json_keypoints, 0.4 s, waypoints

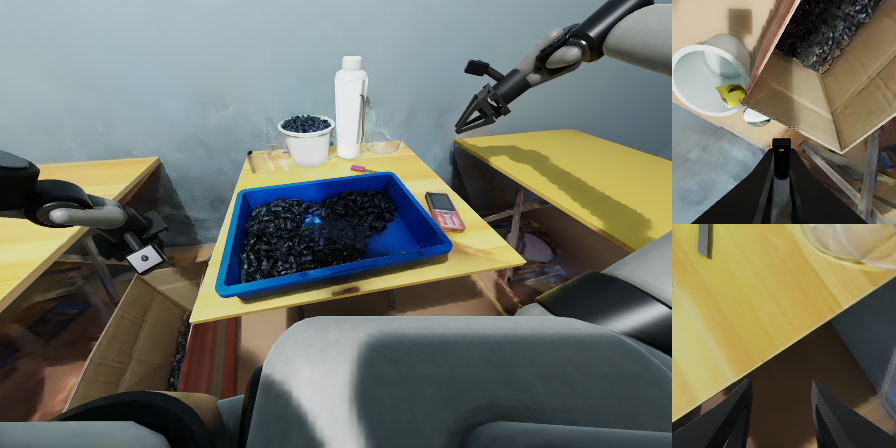R 608 -276 628, 22 52 -82, 92 -40 0, 37. L 323 478 444, 11 12 -99, -75 66 0, 9. Base. Camera 63 60 806, 70 0 -71, 0 -100 0
{"right": {"points": [581.2, -338.8, 727.0, 582.1, -264.8, 628.4, 634.0, -287.4, 628.2]}, "left": {"points": [310.1, 463.5, 562.4, 311.9, 487.2, 443.9, 333.6, 468.2, 443.9]}, "base": [0.0, 0.0, 0.000]}

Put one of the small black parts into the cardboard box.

{"right": {"points": [581.3, -338.8, 727.0, 581.4, -264.3, 628.5, 634.8, -287.5, 628.2]}, "left": {"points": [238.4, 526.2, 437.3, 246.8, 550.0, 319.6, 261.6, 536.5, 319.6]}, "base": [0.0, 0.0, 0.001]}
